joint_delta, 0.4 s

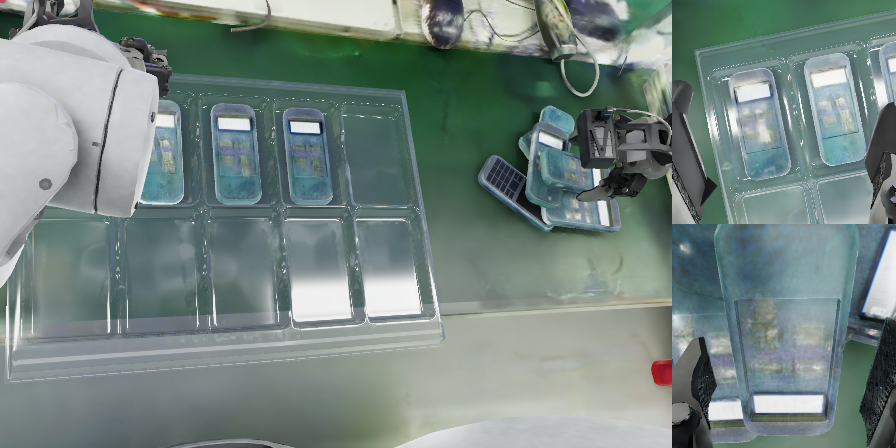R joints 27 -35 -64 -69 -50 -48 -9, 433 -434 50, 8 28 -96, 99 -13 4, 75. L joints 58 -50 -60 -125 55 35 -76, 464 182 206, 67 -12 -73, -18 -98 0, 77. Camera 146 190 704, 29 -35 -89, -11 -94 33

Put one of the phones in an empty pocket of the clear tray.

R504489479501509510494438 L500500500500500500500499
